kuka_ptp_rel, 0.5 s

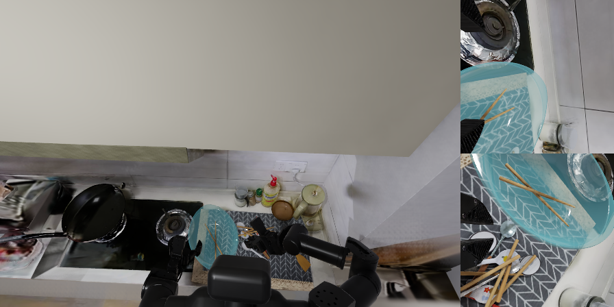R joints -56 -52 86 -112 -81 36 -21, 393 -72 129, 33 45 -83, 70 -71 -11, 18. L joints 33 13 2 -139 8 45 -2, 376 231 182, 81 -11 -57, -16 -99 -3, 105. Camera -79 31 1390, 65 1 -76, 3 -100 2

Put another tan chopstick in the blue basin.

R: PTP_REL {A1 -1.00, A2 -9.22, A3 3.96, A4 0.30, A5 16.02, A6 -4.16, A7 16.38}
R: GRIP(18.7)
